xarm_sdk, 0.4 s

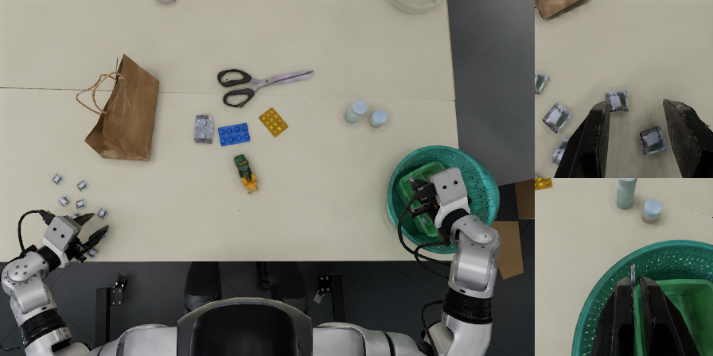R 271 -334 160, 67 23 -71, 39 -92 8, 3. L 198 321 35, 60 -50 -63, -62 -79 3, 36. Camera 163 4 855, 17 -6 -98, 0 -100 6
right.set_servo_cartesian([270.6, -333.8, 160.3, 173.6, -44.7, 27.8])
right.set_gripper_position(35)
left.set_servo_cartesian([197.8, 320.5, 35.3, 177.5, -51.3, -36.2])
left.set_gripper_position(373)

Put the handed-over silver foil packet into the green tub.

right.set_servo_cartesian([263.0, -415.3, 131.1, 162.7, -34.4, 30.7])
right.set_gripper_position(0)
left.set_servo_cartesian([193.7, 340.1, 36.9, 178.8, -49.9, -35.7])
left.set_gripper_position(374)
